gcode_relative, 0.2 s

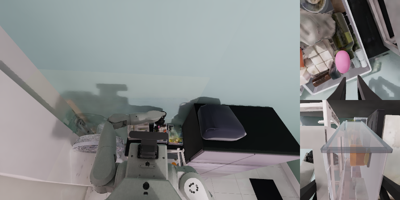R 75 -234 71, 98 -21 2, 1 -5 -100, 71. L 541 -87 128, 3 13 -99, 37 92 14, 15. Camera -62 -3 1315, 62 1 -78, 5 -100 2

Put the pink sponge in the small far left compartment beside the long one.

T1 G91 G1 X0.0 Y0.0 Z0.0 A0.0 B0.0 C0.0 S30.1
T2 G91 G1 X0.1 Y0.0 Z-2.5 A0.0 B0.0 C0.1 S15.3
